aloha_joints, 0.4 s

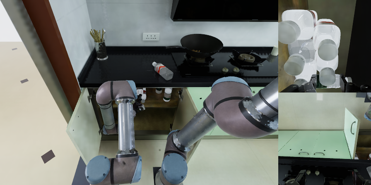R joints -20 -75 0 -11 -61 -109, 146 -548 397, 49 -11 -87, 5 99 -10, 88. L joints -86 -152 -118 93 62 90, 618 -39 -234, 91 -42 5, -6 0 100, 48. Camera -255 -2 583, 75 -2 -66, -2 -100 1
[-1.500, -2.648, -2.062, 1.631, 1.075, 1.578, 0.55, -0.349, -1.303, -0.007, -0.187, -1.061, -1.904, 1.00]

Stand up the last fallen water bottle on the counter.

[-1.684, -2.392, -2.425, 1.597, 1.440, 1.325, 0.91, -0.349, -1.303, -0.007, -0.187, -1.061, -1.904, 1.00]
